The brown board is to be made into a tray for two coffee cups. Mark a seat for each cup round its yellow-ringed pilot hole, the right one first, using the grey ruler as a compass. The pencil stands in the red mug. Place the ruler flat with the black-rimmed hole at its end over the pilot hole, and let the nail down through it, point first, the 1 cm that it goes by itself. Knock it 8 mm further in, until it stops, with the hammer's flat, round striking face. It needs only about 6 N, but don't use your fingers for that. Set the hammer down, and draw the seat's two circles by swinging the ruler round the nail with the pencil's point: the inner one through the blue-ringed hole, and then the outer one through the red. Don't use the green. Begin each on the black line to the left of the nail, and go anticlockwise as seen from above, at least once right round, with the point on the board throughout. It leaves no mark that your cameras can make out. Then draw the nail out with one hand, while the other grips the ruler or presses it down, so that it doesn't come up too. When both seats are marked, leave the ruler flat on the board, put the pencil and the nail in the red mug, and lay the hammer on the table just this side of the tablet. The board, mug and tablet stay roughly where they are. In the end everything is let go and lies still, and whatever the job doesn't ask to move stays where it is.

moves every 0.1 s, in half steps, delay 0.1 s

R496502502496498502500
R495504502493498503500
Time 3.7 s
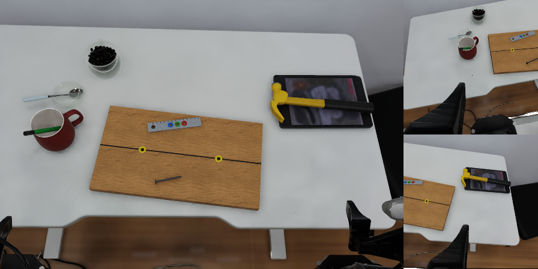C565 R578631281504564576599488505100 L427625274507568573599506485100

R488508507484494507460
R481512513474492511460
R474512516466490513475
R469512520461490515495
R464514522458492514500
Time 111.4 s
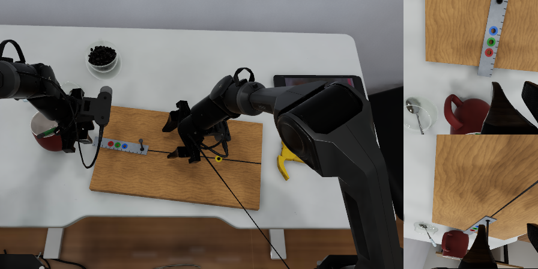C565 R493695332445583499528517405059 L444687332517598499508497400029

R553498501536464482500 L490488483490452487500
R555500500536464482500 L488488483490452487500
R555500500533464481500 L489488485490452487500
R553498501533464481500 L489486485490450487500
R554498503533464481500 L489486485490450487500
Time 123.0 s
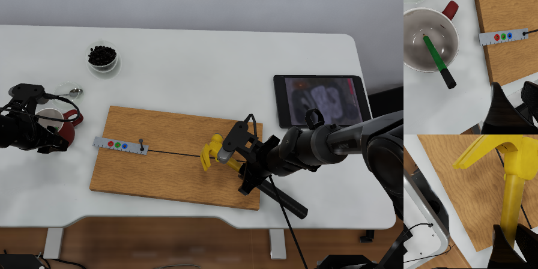C565 R533691312477597509553505584022 L433677322540591514589465471029

R435462502489516525490
R431460502485518526490
R424460496480518529490
R412456495473520534490
R407454493471522534490
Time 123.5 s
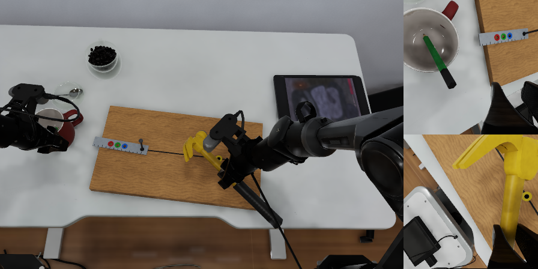C565 R519687311461592498562527574022 L433677322540591514589465471029

R407452493470522535490
R409450492468520536490
R410448494466518537490
R412446493466518537490
R412442495466518537490
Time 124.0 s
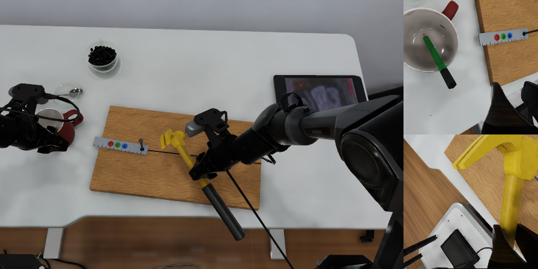C565 R505683309445582487564552557022 L433677322540591514589465471029

R412440495464516538490
R415438496464514538490
R421438495466512537490
R439442496474508531490
R446442497480506529490
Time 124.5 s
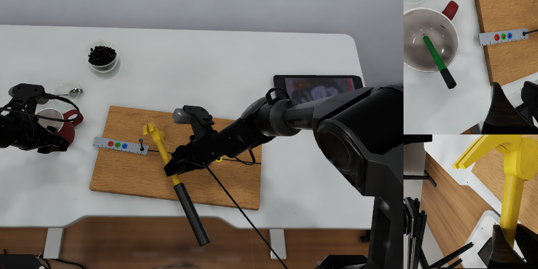C565 R491679309429566476558575532022 L433677322540591514589465471029

R449444498481506526490
R452444499481504526490
R456444500483504525490
R462444497488502523490
R468452497492500521490
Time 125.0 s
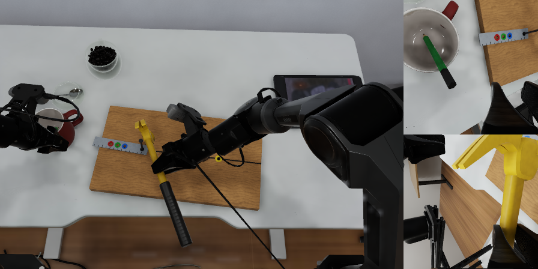C565 R485678309422557473553582521022 L433677322540591514589465471029

R472460497495500519490
R475466498495498519490
R476468500497498519490
R476460500499496518490
R478454499501496517490
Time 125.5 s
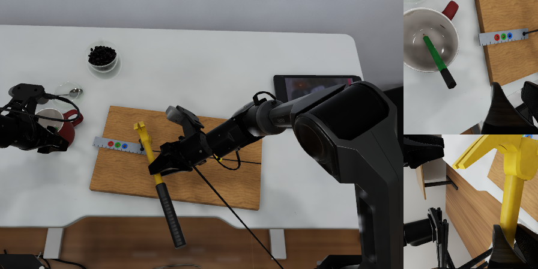C565 R484680309421555472552584516022 L433677322540591514589465471029

R479448498501496517490
R481448497501496517490
R481450497501496517490
R481450497503496516490
R484454498501498513490
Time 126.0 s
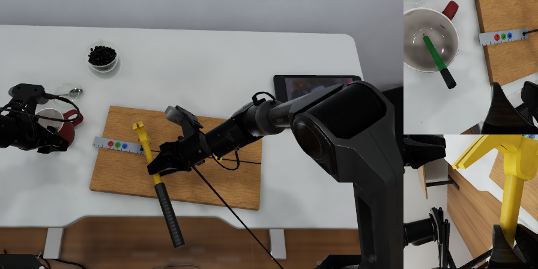C565 R483679309420553472550585516022 L433677322540591514589465471029

R487466501502498510490
R492480501
R498492501
hold
hold
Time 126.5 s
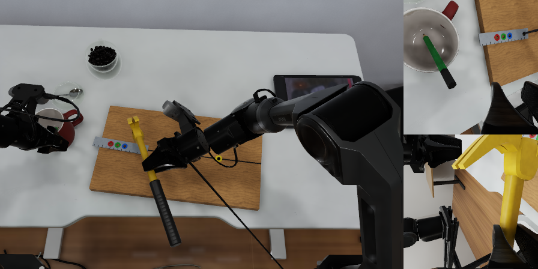C565 R481674309417548471545587517022 L433677322540591514589465471029

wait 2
R501500502
hold
R502498504
R501498506
R501498506
R502498504
R502530504
R502560504
R502572504
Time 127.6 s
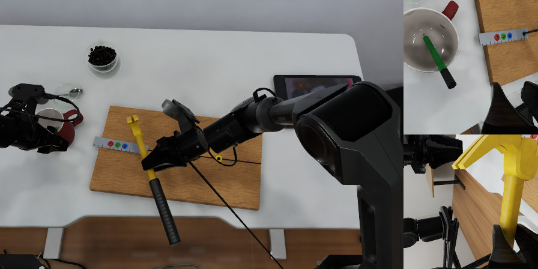C565 R481676309417548471545587518022 L433677322540591514589465471029

R512582503
R521584504
R526580504
R527570501494506492490
R524562500492510486490
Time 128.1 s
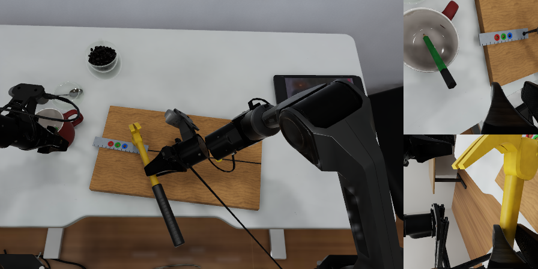C565 R481685310415544470537589525022 L433677322540591514589465471029

R522556499488510483490
R522554499488510483490
R522552499488510483490
R522552499488510483490
R515530500488510483490
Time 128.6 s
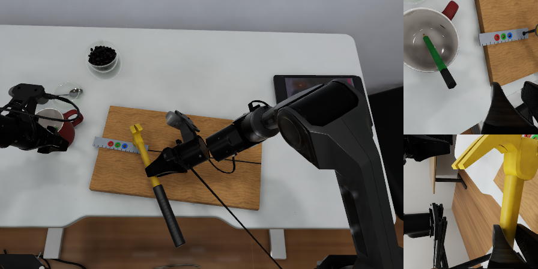C565 R481685310415544470537590525022 L433677322540591514589465471029

R507508501489508485490
R500472500491508484490
R496440500494506487490
R498432496496502491490
R496424491
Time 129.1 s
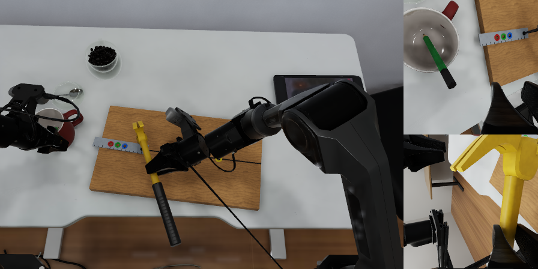C565 R482684311417550473547587515022 L433677322540591514589465471029

R490432487506490508490
R485440487509488511490
R484450488510488513490
R485454487510488513490
R485454487511486515490
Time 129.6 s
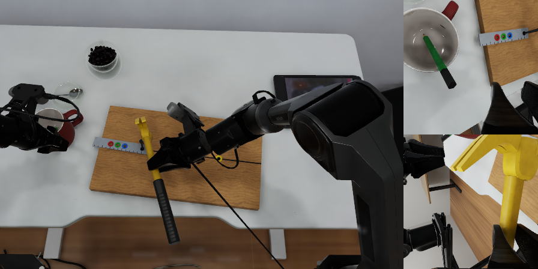C565 R483680311419553474552585511022 L433677322540591514589465471029

R484454488511486515490
R484458489510488513490
R487470490507492510490
R493484494504494505490
R497494497
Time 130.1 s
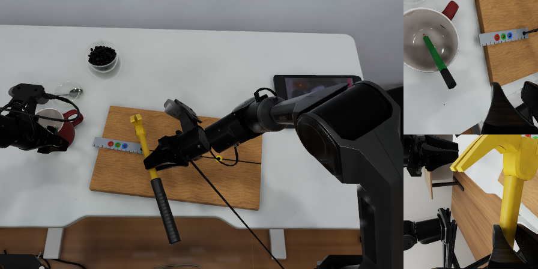C565 R481675310418549472546587517022 L433677322540591514589465471029

hold
hold
R500500504
R500500504
hold
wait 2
